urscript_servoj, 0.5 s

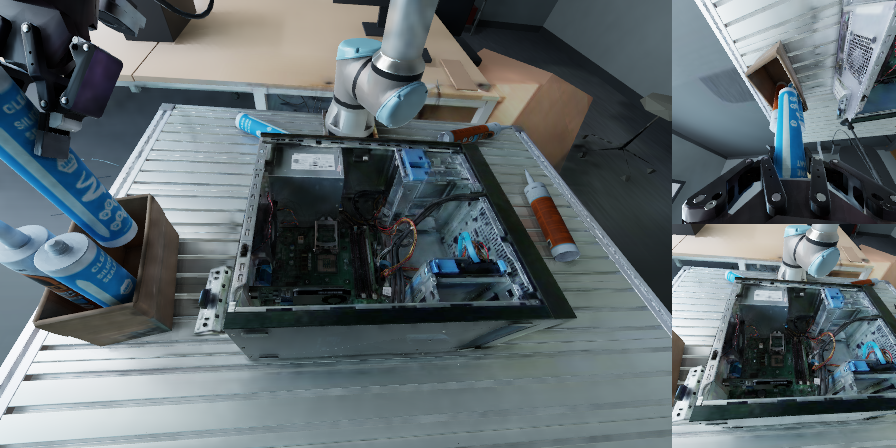R joints 29 -89 113 -151 -60 -36, 516 -380 311, 69 -21 -69, 27 96 -3, 48. Camera 737 -123 486, -60 11 -80, 5 99 10
servoj([0.5034, -1.5485, 1.9764, -2.6314, -1.0408, -0.6236])
rq_move(116)

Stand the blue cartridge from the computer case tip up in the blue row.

servoj([0.4765, -1.5291, 1.9809, -2.6683, -1.0038, -0.6047])
rq_move(149)
